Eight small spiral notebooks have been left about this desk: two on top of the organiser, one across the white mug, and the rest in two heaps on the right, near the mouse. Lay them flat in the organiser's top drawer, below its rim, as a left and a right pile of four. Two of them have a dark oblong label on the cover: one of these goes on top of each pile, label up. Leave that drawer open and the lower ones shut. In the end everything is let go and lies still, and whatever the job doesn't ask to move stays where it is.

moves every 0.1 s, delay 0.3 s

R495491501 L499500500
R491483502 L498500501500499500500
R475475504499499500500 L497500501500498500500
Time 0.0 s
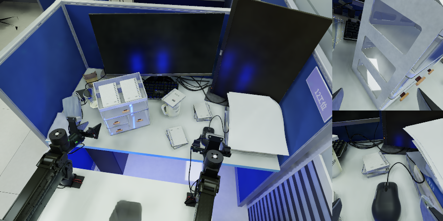C551 R551699373520522596598505478089 L411697393545521587586463465089

R460474506498498500500 L495500502500497501500
R450477508496496499500 L492500503500495501500
R447479509495495498500 L491500504500494501500
R442478510494492499500 L490499505501494501500
R440478510493489500500 L489499505501494500500
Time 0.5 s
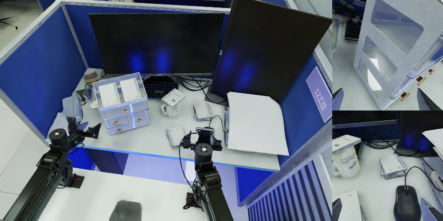C551 R533691376511528595599501488089 L410698393543522588587463467089

R439478510492487499500 L489498504501494500500
R438480510490485498500 L490498504501495501500
R438481509490485498500 L491499503501495501500
R436481508490485498500 L492499503501495501500
R436481508491487498500 L494499502500496500500
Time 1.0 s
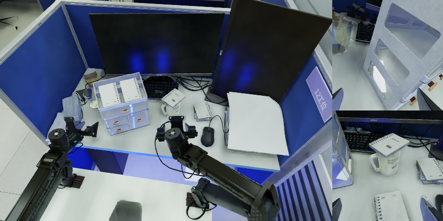C551 R506682381494539592600497508089 L406698395536522591589464473089

R436482509492489499500 L495499502
R441485507495493500500 L497499501
R445487506497497500500 L499498501
R459491503 L500498500
R474494502 L500497500
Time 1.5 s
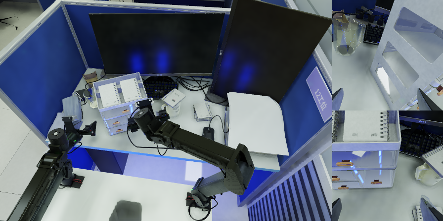C551 R473673386476552582595497530089 L403698396531523592591464479089

R490496501 L500497500
R499496500 L500498500
R502496500 L500498500
R502496500
R501496501
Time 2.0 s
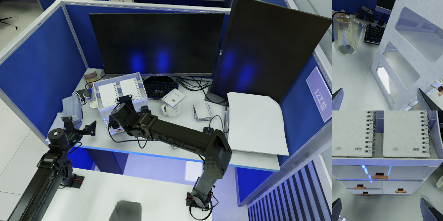C551 R458671388474555580595497532089 L403698396531523592591464479089

R502496501
R501497500
R501498500
hold
hold
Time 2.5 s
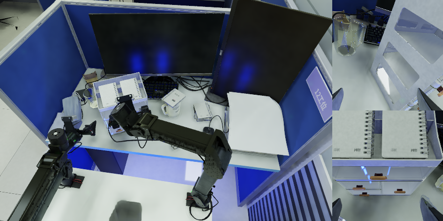C551 R458670388475554580595497532089 L403698396531523592591464479089

hold
R496507506499500499489
R491515512497500499489
R487523517494500498472
R485525518491499498476
R487523517492499498484
R489523515492500498494
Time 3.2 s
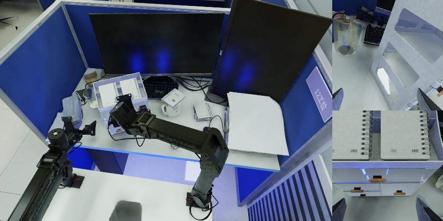C551 R456673391477556579595496530074 L403698396531522592591464478089

R491519512495499499500
R493516511497499499500
R494512511
R494510510
R496506506
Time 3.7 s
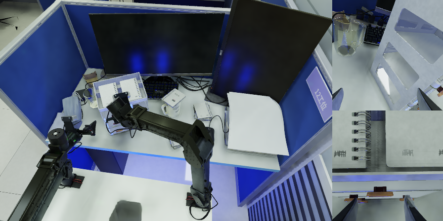C551 R452683399480565573595497530052 L403698396531522592591464478089

R496503502
R497501501500499501473
R497501501500499501473
R497502501500499501485
R499501502500500500490
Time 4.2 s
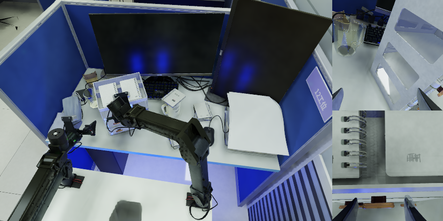C551 R451686401480565573595497530040 L403698396531522592591464478089

R499501502500500500490
R499501501500500500490
R503501490
R507501479
R511501467
R512501461
R513501460
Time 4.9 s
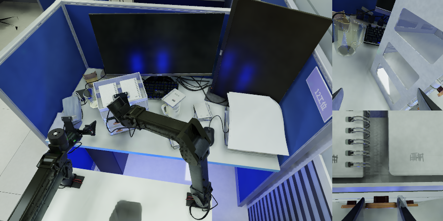C551 R451686400479564573595497530036 L403698396531522592591464478089

R513501459
R513501459
R513500460
R511500465
R510500469
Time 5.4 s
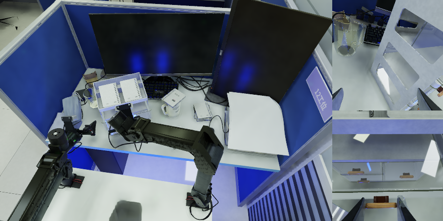C551 R456686384479564574595497530036 L403698396531522592591464478089

R506500481
R503500490
R502499495
R501499495
R501500495
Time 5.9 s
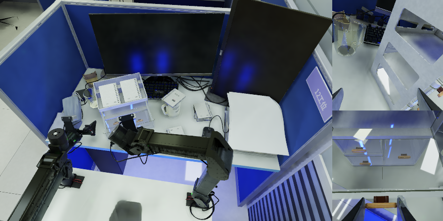C551 R460686372479564574596497529036 L403698396531522592591464478089

R501500495
R501500497
R501500498
R501500498
R500500498500499500514
R500500499500499500511
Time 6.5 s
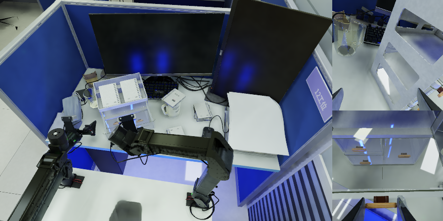C551 R460686371479565574596497529036 L403698396531522592591464478089

R500500501500500500507
R501502503
R501502502
hold
R502494496
